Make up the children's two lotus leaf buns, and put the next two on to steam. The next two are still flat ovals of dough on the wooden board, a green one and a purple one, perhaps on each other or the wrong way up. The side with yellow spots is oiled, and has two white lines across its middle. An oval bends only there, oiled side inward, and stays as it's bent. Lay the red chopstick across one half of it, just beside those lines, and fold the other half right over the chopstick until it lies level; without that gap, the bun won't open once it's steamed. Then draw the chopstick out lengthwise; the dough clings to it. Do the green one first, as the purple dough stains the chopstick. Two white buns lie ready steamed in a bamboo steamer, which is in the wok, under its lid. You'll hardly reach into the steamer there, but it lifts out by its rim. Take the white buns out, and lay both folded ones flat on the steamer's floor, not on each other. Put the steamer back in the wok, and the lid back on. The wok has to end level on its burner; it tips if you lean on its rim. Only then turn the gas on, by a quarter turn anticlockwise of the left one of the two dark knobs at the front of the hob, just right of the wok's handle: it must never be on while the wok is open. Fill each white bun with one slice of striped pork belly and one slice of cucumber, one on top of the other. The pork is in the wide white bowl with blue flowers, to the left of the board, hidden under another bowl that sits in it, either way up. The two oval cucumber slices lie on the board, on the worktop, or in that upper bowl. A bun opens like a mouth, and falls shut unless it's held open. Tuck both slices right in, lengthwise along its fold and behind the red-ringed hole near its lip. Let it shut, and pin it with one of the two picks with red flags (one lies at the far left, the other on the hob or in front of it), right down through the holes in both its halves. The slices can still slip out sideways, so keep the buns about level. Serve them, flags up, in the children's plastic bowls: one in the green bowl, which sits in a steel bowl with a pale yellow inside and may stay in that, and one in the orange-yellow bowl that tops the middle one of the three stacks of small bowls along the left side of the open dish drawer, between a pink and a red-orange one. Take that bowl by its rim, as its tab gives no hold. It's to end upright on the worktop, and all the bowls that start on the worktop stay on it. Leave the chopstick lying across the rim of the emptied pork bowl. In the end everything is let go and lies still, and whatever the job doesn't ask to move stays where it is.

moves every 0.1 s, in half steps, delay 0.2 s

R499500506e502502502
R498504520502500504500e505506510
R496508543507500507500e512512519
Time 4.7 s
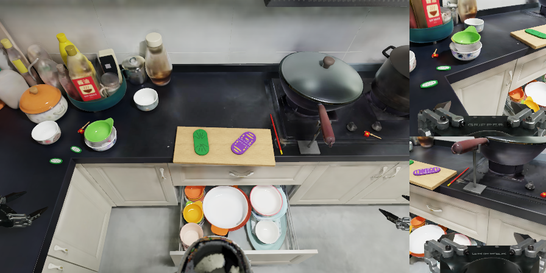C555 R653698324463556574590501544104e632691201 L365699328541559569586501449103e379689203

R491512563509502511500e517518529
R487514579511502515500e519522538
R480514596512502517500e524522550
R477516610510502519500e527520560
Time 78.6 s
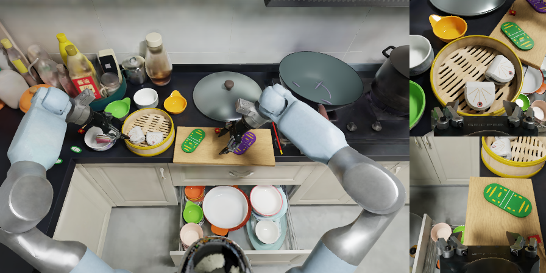C555 R519705382447585499498500600080e597627302 L424703399549584525545500411078e403627290

R539500505
R539500505502500496500
R532500503
R524498502500498496500
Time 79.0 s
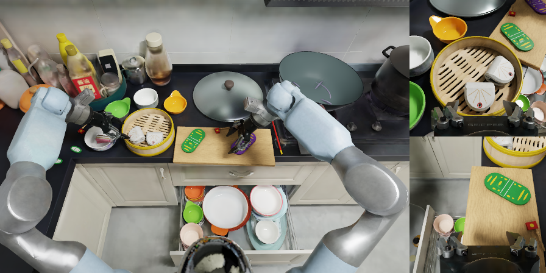C555 R526705382449586498497501600080e598627301 L424703399549584525545500411078e403627290

R522500504
R518502504
R516504503
R516502503500500498500e494492497
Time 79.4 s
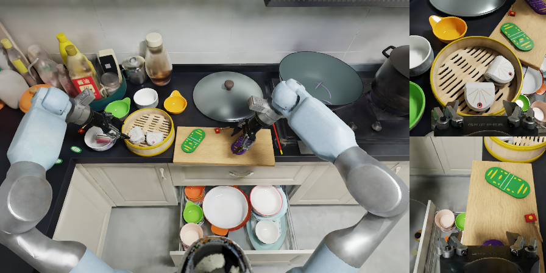C555 R529704382450587497496501600080e598626300 L425703399549584525545500411078e403627290

R516502503e490490497
R514500503502498496500
R512500501
R506500501
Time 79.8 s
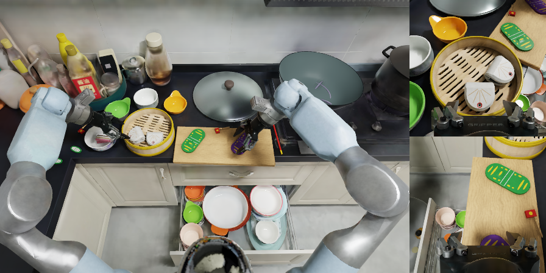C555 R532705382451587496495501600080e598626300 L425703399549584525545500411078e403628290

R506500503
R506500503
R506500501
R504502502
R504502502
R504502502
R504502502
R504502502
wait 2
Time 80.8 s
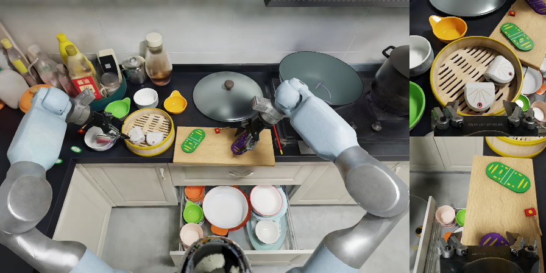C555 R532704382452588497495501600080e597625299 L424703399549584525545500411078e403628290

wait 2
L515526509
L527552516
L531554509
L527540508
L525532510
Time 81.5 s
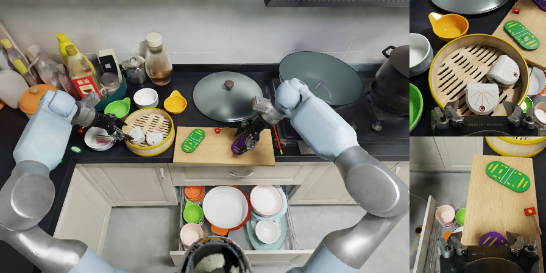C555 R533704382452588497495501600080e597625299 L428710401549584525546500411078e403629292

L523532508
L521530506
L514520505
L512512501
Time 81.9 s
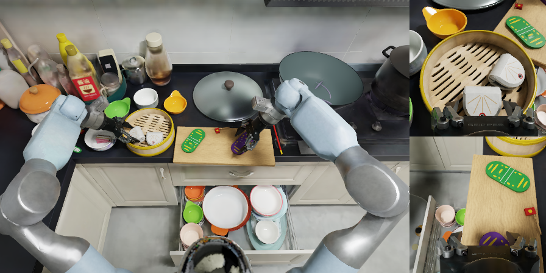C555 R533704382452588497495501600080e597625299 L432716403548584525546500411078e404630295

L506502501500502500460
L504500500500502500460
L502500500500500500460
L502500500500500500460
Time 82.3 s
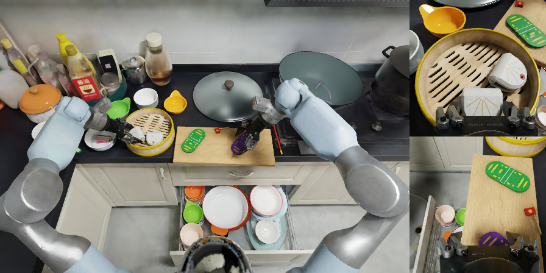C555 R533704382452588497495501600080e597625299 L433718403549584525545500411066e404631296

L502498500500500500460
L502498500500500500460
L502472500
L502444500
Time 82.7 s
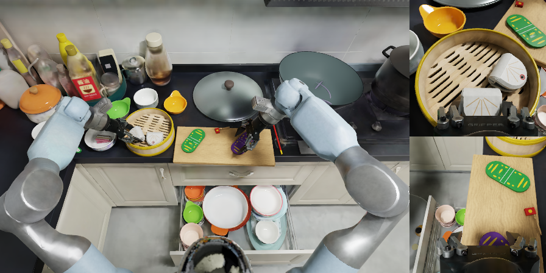C555 R533704382452588497495501600080e597625299 L433718403549584525545500411066e404630296

L500424504
L498424504
L500454504
L500480504
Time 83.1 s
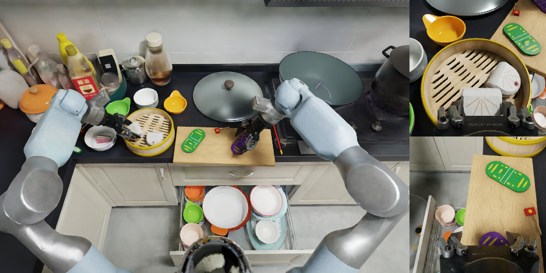C555 R533704382452588497495501600080e597625299 L433707403549584524545499411066e406629295

L502496500
L502496498
L502496498
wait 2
L529498491500506500490
L559498483500510500490
L576498479500514500490
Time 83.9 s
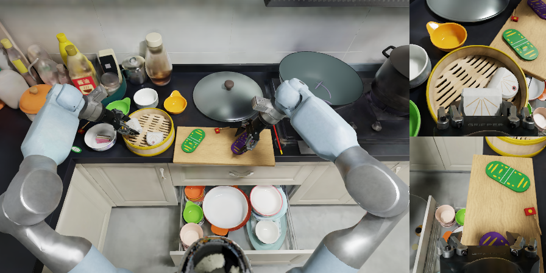C555 R533704382452588497495501600080e597625299 L434704403549584524545500411066e407627294

L547498486500508500490
L545500488500508500490
L557500485502510500490
L575500479502512500490
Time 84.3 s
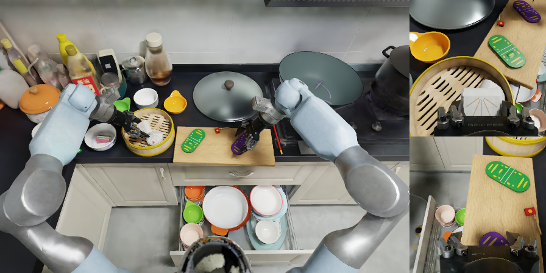C555 R533704382452588497495501600080e597625299 L447704399550584520538500407066e410624293

L547498486500508500490
L545498486500508500490
L557500483500510500490
L574500477500512500490
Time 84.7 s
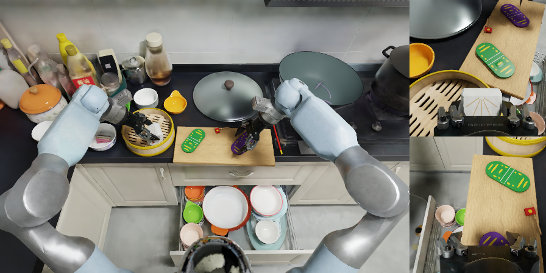C555 R533704382452588497495501600080e597625299 L456704397551584518533500405066e412622293

L545500486500508500490
L543500486500508500490
L557500483500510500490
L576500479500512500490
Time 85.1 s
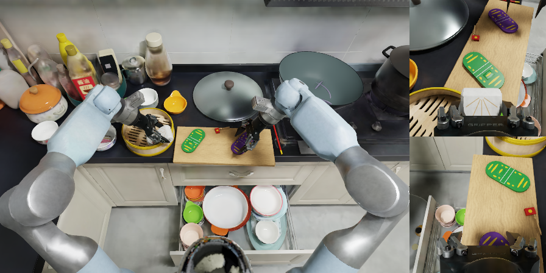C555 R533704382452588497495501600080e597625299 L467704393552584514527500404066e415621293

L545500488500508500490
L543504486500508500490
L557510483500510500490
L574514477500514500490
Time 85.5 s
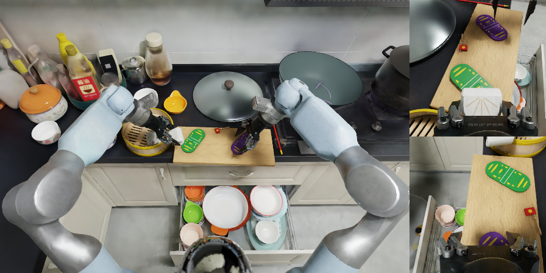C555 R533704382452588497495501600080e597625299 L478704390553584511521500402066e419619294

L543512486500508498490
L541516488500508498490
L553524485500510500490
L570530478500512500490
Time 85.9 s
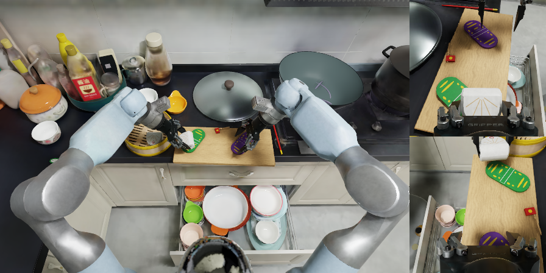C555 R533704382452588497495501600080e597625299 L489706387554584508514500401066e423619296

L541518486500508500490
L537522487500508500490
L551530486500510500490
L558536479498512500490
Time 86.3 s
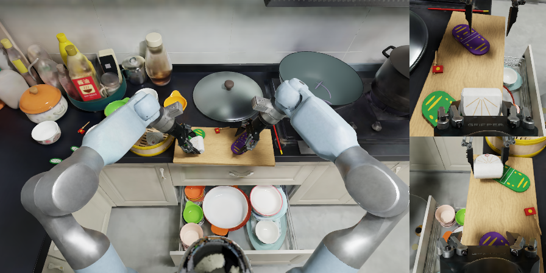C555 R533704382452588497495501600080e597625299 L499710384555584504508500400066e426620299

L533538487498506500490e498518522
L512538497e483520517
L504528498
L502516498
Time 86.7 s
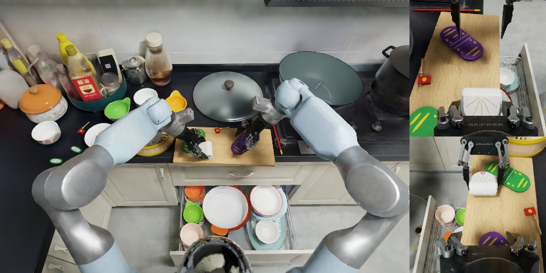C555 R533704382452588497495501600080e597625299 L506718382554584501503500400066e428622302

L500506502502500500517
L500502502502500500517
L500500500500502500515
L500500500500502500506
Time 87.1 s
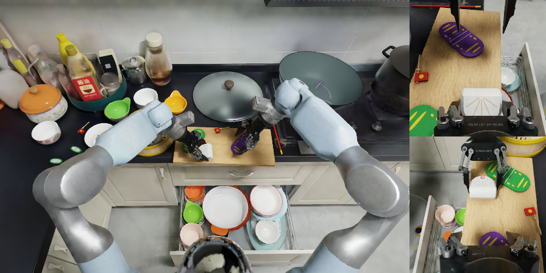C555 R533704382452588497495501600080e597625299 L507720382555584501503500400076e427623303

hold
hold
hold
L496476500
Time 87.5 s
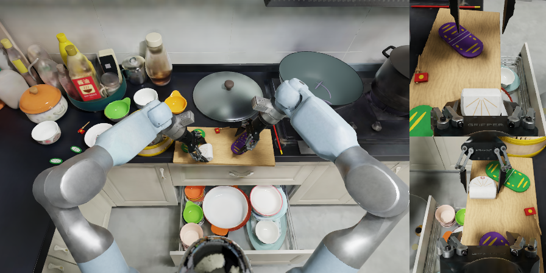C555 R533704382452588497495501600080e597625299 L507720382555584501502500400080e427622303

L494450499
L492432505
L492430505
L494458505e489496489
L498482504e488502497
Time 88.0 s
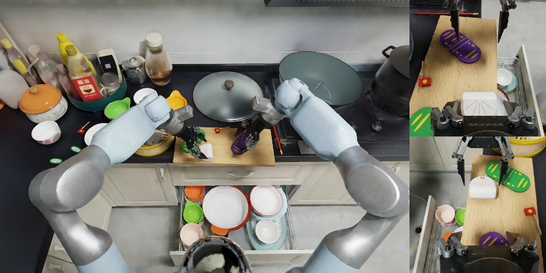C555 R533704382452588497495501600080e597625299 L505708381554584500502499400080e426621301

hold
hold
hold
hold
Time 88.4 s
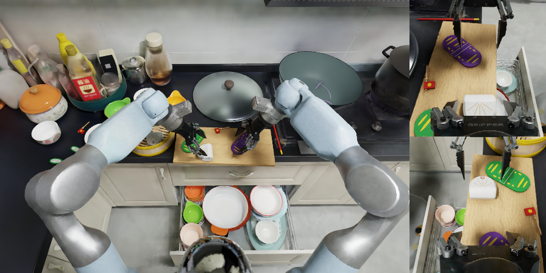C555 R533704382452588497495501600080e596625300 L505707381555584501502500400080e424620299

R478498498500500496500 L468502505500488500485
R454498498499500492500 L440502507502478498485
R437494495501500490500 L424498507502474498488
R440494497501500490500 L428500502502474498495
R439494495501500490500 L428500502502474498500
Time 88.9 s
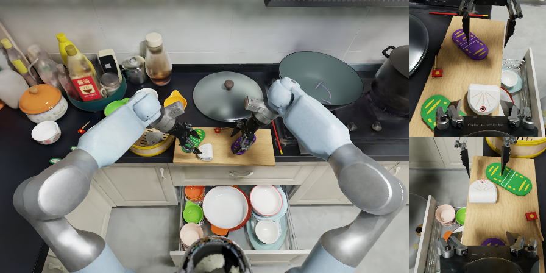C555 R526705382457590497496501600080e591623301 L495707383555583508515500401068e419620295

R442494497501500490500 L428500500500474498500
R442492497501500492500 L428500504502474498500
R440492499501500492500 L428500504502474498500
R442492499501500490500 L428500502500474498500
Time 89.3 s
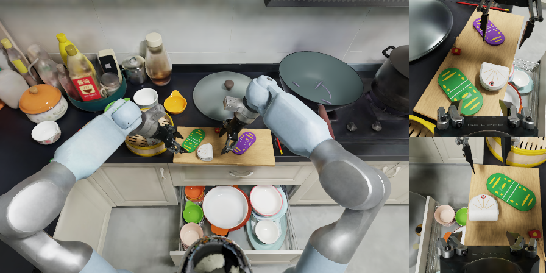C555 R514704381464593497496501600080e581620303 L480707385553582520533502406066e410620286

R464494499 L428498504502474498500
R486496499 L428498504502474498500e486490457
L428500502502476498500e494486458
Re515510507 L426500504502474500500
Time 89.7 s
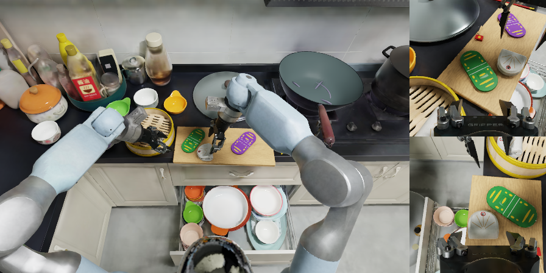C555 R507703381469595498495500600080e574619304 L465707386550581530550501414066e403620277

Re515510509 L426500506502474498500
L426500504502474498500
L426500504502474498500e503488468
L428500504502474498500e512482471
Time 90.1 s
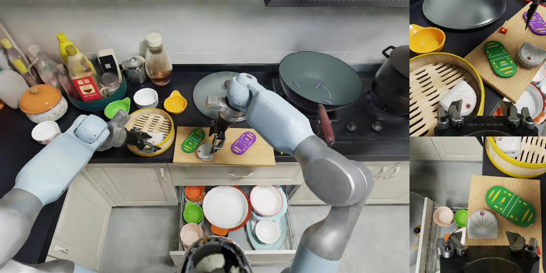C555 R507703381468595498496500600080e575620305 L450707388544580540565502424066e401619270

L424500505502474500500
L424500505502474500500
L426500504502474498500
L428500504502474498500e515486483
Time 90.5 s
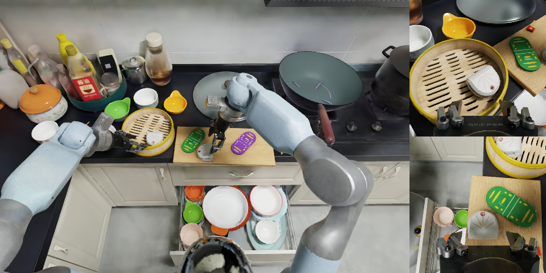C555 R507703381468595498496501600080e575620305 L433707389535579550580502439066e402617264

L426500504500474498500e523480488
L422500505500474500500
L420500507502472500500
L424498507502474498500
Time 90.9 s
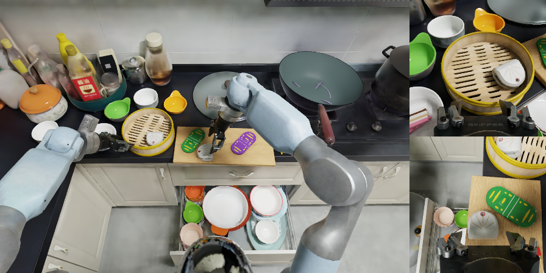C555 R507703381468595498496501600080e575620305 L420707390528579555588501453066e402616261

L424498505502474498500e518486496
Re508506503 L428498504502476498500e524482502
Re508506503 L450500502502484502500
L460502503502486500500
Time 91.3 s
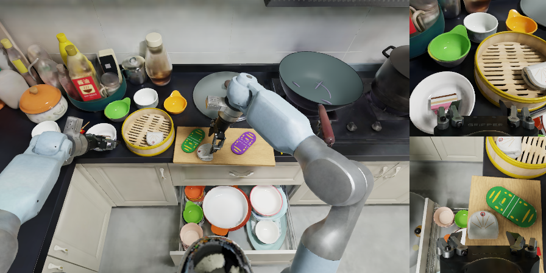C555 R507703381469595498496501600080e576620305 L406707392519577560595500469066e403615260

L464500501500486498500
L464498501500488500500e517490507
L468498503502490500500e521488508
L474500500500492500500
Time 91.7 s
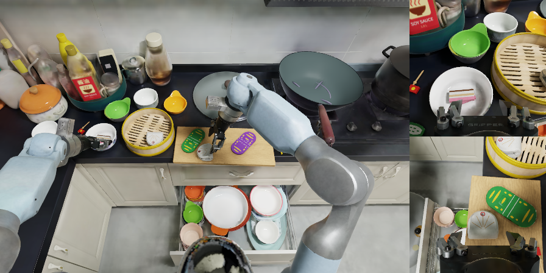C555 R507703381468595498496501600080e576621305 L398707392514577562598500478066e405614261

L478504500500494500500
L484500501500494500500
L486500501
L486500499500496500500e515492509
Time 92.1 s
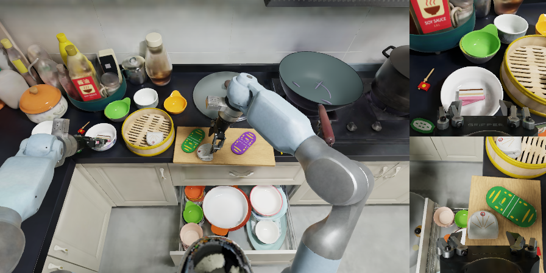C555 R507703381468595498496501600080e576621305 L394707392511577563598500483066e407613262

L486500499500494500500e519490508
L486502499
L488502501
L492502501
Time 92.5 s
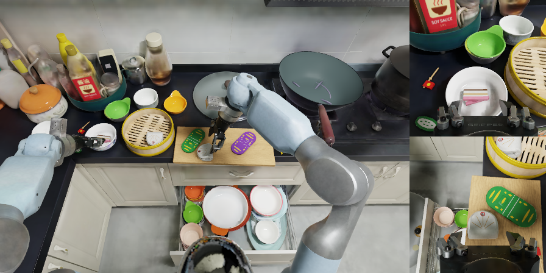C555 R507703381468595498496501600080e576621305 L392707393510577563599500485066e409612263

L496502498
hold
hold
hold
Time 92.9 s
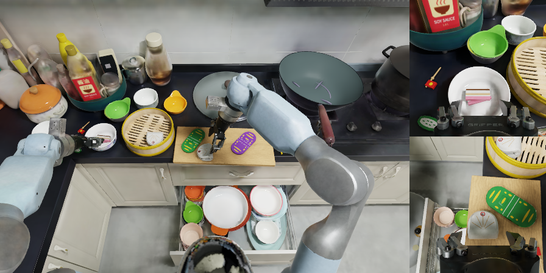C555 R507703381468595498496501600080e575620305 L391707393509577563599500486066e408613264

R498514498499500490500 L500524518500498500500
R496526498500498478500 L499546538
R496524498500498480500 L503542532
R498526502503500484500 L502530524
R503532506502502480500 L502524526
R494536501501500486500 L502530526
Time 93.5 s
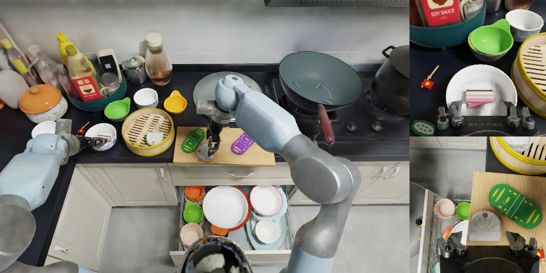C555 R506707381480598498495501600080e568620307 L391714398509577564599500486066e407615271

R494534501 L502530526
R500522502 L501516516
R498516498 L501506506
R500506502500500500460 L500496504
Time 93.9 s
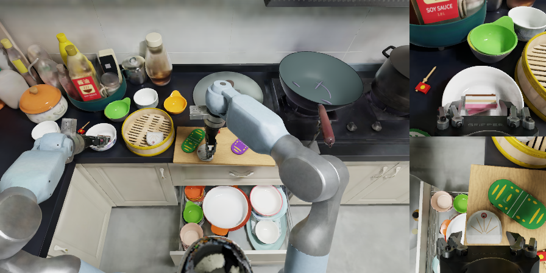C555 R504713381487599498495501600080e564621308 L392720402509577563599500486066e406617275

R500504500500500500460 L500498504
R500502500500500500460
R500500500500500500460
R500500500500500500460
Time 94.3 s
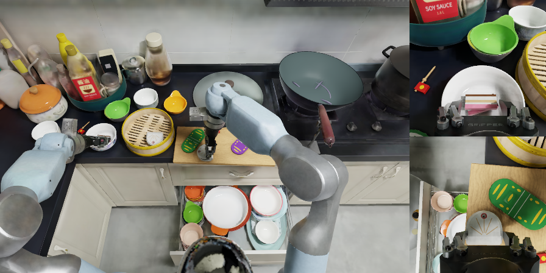C555 R504714381487599498495501600066e564621308 L392720403509577563599500486066e406617276

R500500502500500500460
L500498500502498500460
L500498500500498500460
L502500498500500500460
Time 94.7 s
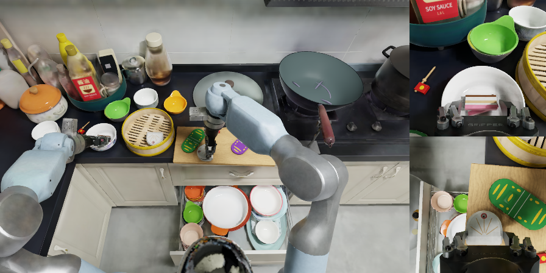C555 R504714381487599498495501600066e564621308 L391720403508576564599500487056e406617276

L502500500500500500460
L502500500500500500460
L500500498500500500460
hold
